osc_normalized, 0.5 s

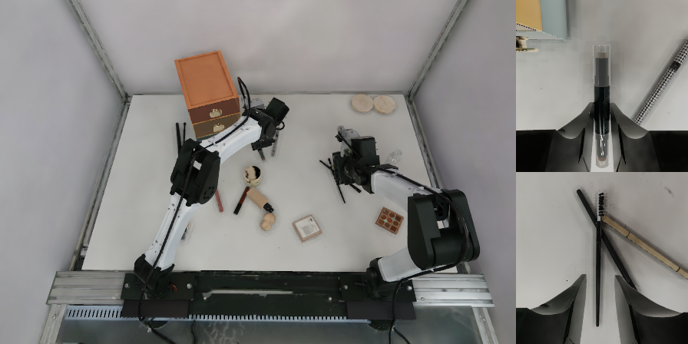R 345 -241 57, 63 16 -76, 25 -97 0, 29. L 475 29 45, 56 18 -81, 32 -95 1, 15. Camera -171 12 940, 51 2 -86, 1 -100 -1

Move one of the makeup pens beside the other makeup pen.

[0.000, 0.000, 0.000, 0.000, 0.000, 0.000, 0.35, 0.024, -0.017, -0.124, 0.019, 0.027, -0.008, 0.26]
